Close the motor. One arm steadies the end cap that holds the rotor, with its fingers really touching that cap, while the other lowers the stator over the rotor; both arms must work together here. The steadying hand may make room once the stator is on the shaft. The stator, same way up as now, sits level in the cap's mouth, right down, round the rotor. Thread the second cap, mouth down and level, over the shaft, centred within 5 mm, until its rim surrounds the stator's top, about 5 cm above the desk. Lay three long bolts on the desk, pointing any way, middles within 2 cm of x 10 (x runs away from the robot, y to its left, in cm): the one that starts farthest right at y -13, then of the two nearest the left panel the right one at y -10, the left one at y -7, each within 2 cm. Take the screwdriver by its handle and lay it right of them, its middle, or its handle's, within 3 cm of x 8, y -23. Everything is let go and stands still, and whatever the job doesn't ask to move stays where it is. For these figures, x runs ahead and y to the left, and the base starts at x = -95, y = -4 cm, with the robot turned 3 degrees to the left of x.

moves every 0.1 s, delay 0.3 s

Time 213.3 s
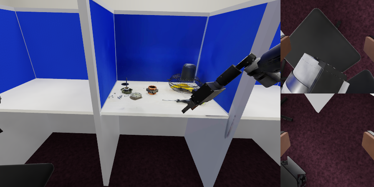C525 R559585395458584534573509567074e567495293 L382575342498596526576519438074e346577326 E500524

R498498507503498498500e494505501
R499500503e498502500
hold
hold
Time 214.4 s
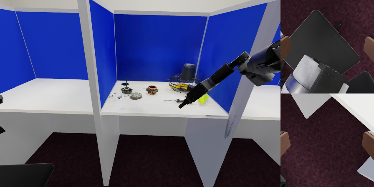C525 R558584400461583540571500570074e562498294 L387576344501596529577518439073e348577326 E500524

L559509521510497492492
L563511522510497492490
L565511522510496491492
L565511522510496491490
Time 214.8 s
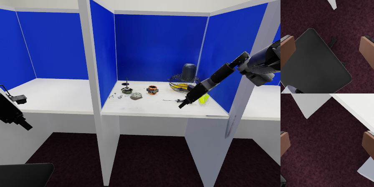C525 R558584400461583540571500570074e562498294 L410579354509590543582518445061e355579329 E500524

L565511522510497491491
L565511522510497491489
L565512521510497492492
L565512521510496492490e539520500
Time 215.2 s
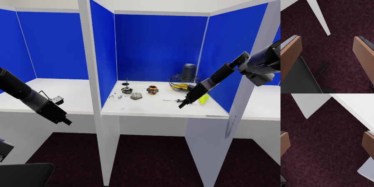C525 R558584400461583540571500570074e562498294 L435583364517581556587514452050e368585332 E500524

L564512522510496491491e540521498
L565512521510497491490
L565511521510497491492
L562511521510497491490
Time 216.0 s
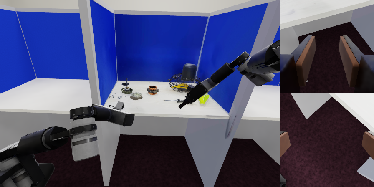C525 R558584400461583540571500570074e562498294 L492591386528551581594503466023e399597331 E500524

L516503505503499498500e505491502
L507500503
hold
hold
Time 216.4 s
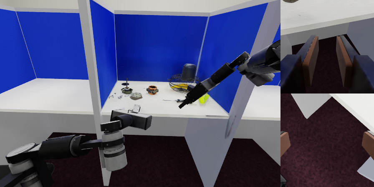C525 R558584400461583540571500570074e562498294 L505594390529543585595500468018e407597330 E500524

hold
B504497502
B508495505
B512492506
B516490507
B517489508
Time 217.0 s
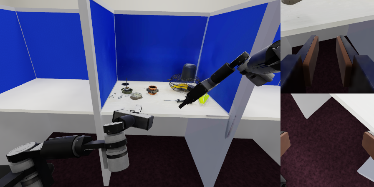C525 R558584401461583540571500570074e562498295 L505594390529543585595500468018e408597331 E500524

B517489509
B517489509
B517489509
B517489509
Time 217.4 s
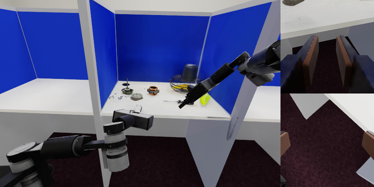C525 R557584400460583539571500571074e562499293 L504595389528543586595500469018e407598328 E500524

B517488509
B517488509
B517488510
B518489510
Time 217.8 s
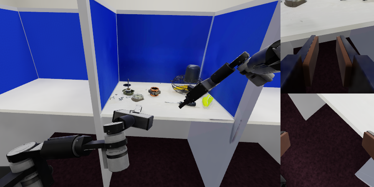C524 R558582400461583539571500570074e562497294 L505592390528543586595500469018e408595330 E500524

B518489510
B518489509
B517489509
B517489509
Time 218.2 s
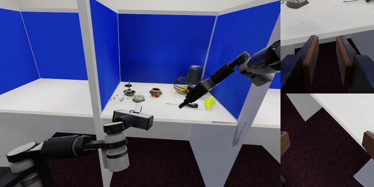C524 R557583400461583539571500571074e562498294 L505593390528543586595500469018e408596330 E500524

B517489509
B517488509
B517488509
B517488509
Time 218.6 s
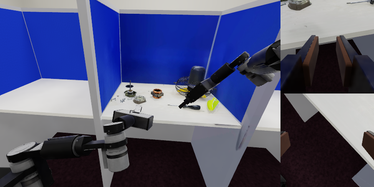C525 R556583399461583540571500570074e560498292 L503593389529543585595500468018e406596329 E500524

B517489509
B517489509
B517489510
B517489510
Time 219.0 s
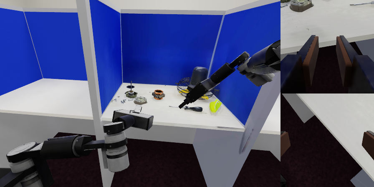C525 R559582399461583540571500570074e563497292 L506592388529543585595500468018e409595328 E500524

B517488510
B517488509
B517488509
B517489509
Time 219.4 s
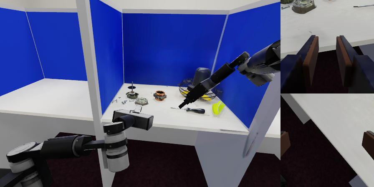C525 R560586399461583540572500570074e564500292 L508596388529543585595500468018e410599329 E500524

B517489509
B517489509
B517489509
B517488509
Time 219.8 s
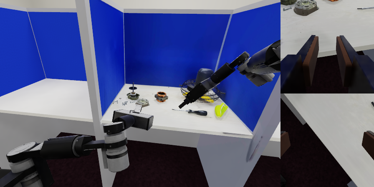C525 R559583398461583539571500570074e563498292 L506593388528543586595500469018e409596328 E500524

B517488509
B517488510
B517488509
B518489509
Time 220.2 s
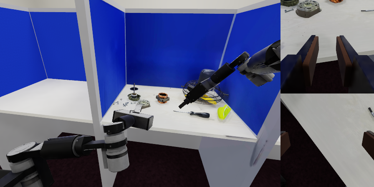C525 R558582401461583540571500570074e562497294 L506592390529543585595500468018e408595330 E500524

B518489509
B517489509
B517489510
B517488510
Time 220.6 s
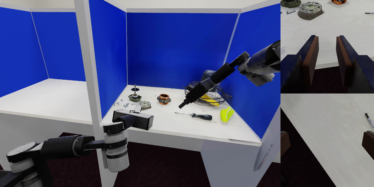C525 R557583401461583540571500570074e561498294 L505594390529543585595500468018e407597331 E500524

B517488510
B517488509
B517488509
B517489509
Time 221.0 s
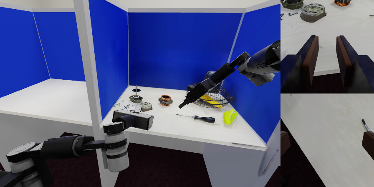C525 R557586399461583540572500570074e560501292 L505596389529543585595500467018e407599330 E500524

B517489509
B517489509
B517489509
B517488509
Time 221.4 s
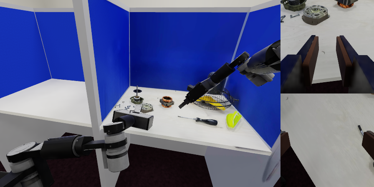C525 R559582401460583539570500571074e564497295 L506592390527543586595500470018e409595329 E500524

B517488509
B517488509
B517488509
B517489510
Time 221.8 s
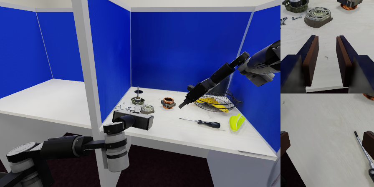C524 R560580400460583539570500571074e566495293 L508591388528543586595500469018e411594328 E500524

B517489510
B517489510
B517489509
B517488509
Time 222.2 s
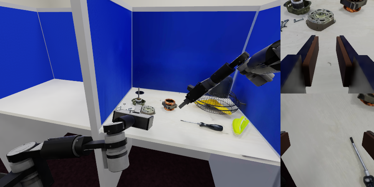C525 R559580399461583540571500570074e562495292 L506590388529543585595500468018e408594329 E500524

B517488509
B517488509
B517488509
B517489509
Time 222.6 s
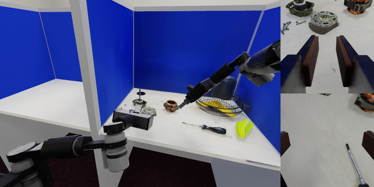C524 R555584402461583540571500570074e559499295 L503594391529543586595500468017e405597332 E500524

B517489510
B517489510
B517488509
B517488509
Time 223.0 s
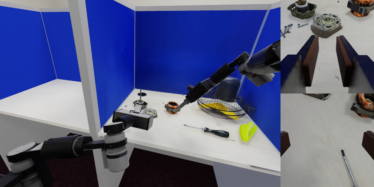C524 R553579404460583539571500571074e558494297 L501589393528543586595500469017e404592332 E500524

B517488509
B517488509
B516488509
B516489509
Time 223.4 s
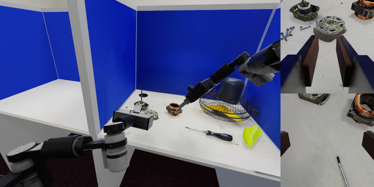C525 R562579404460583539570500571074e567494297 L509589393528543586595500469017e412592332 E500524

B516489509
B517489509
B517488510
B517488510
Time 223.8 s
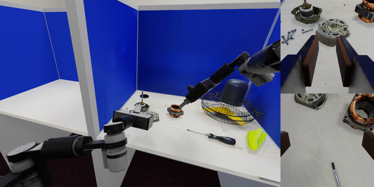C524 R559583396461583540571500570074e563498290 L506593386528543586595500468017e409596326 E500524

B517488509
B517488509
B517489509
B517489509
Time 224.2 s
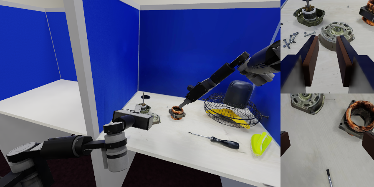C525 R556586403460583539571500571074e561501296 L504596392528543586595500469017e407599332 E500524

B517489510
B517488510
B517488509
B516488509
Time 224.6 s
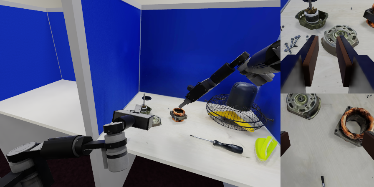C524 R556582402461583539571500571074e561497295 L504592391528543586595500469017e407595331 E500524

B516488509
B516488509
B517489509
B517489509
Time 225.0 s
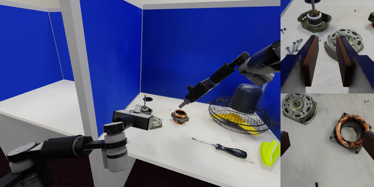C524 R556583400461583540571500570074e560498294 L504593390529543585595500468017e406596331 E500524

B517489509
B517488510
B517488510
B517488510
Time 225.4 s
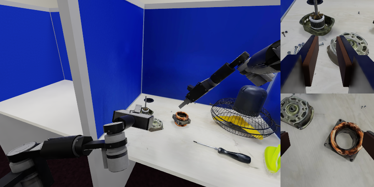C525 R558584401461583540571500570074e563499294 L506594390529543585595500468017e408597331 E500524

B512491507
B508494504
B504496502
hold
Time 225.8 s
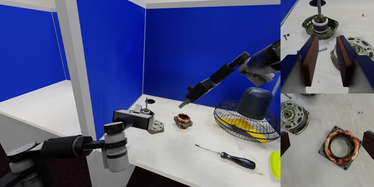C524 R557580399461583540571500570074e560495291 L504590388529543585595500468017e406593329 E500524

hold
hold
hold
R502503499501501501500 L504504507500499500500
